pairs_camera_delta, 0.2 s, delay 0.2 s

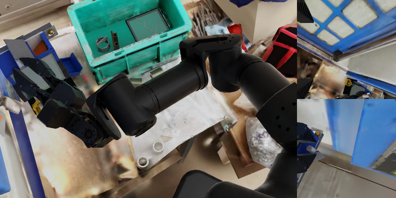R -299 -75 838, -76 -57 30, 59 -81 -4, 24. L -174 307 411, -45 -5 89, 62 -74 26, 108. Camera 1032, 0 -35 -94

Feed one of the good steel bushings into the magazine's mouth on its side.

R: position x=+6 y=+14 z=-1 rotation rx=+4.5 ry=+2.8 rz=-1.6 grip=-1
